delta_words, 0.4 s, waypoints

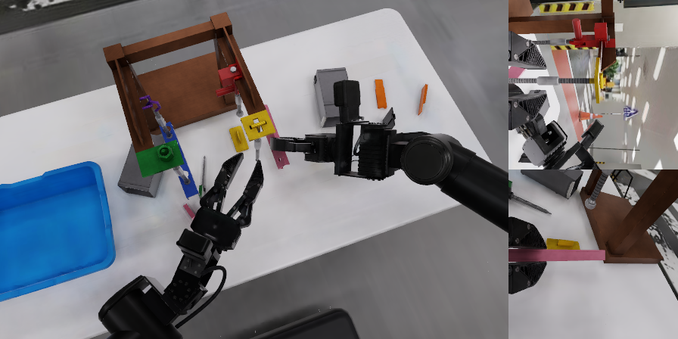R 53 746 343, -66 66 37, 75 57 32, 14. L -11 627 245, 41 0 91, 91 0 -41, 29. Camera 817, 0 94 35, 100 0 0

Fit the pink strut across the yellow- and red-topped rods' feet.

R left 11 up 3 near 5 tipnear 4 cw 4 tipleft 16 close 14 L right 0 close 1
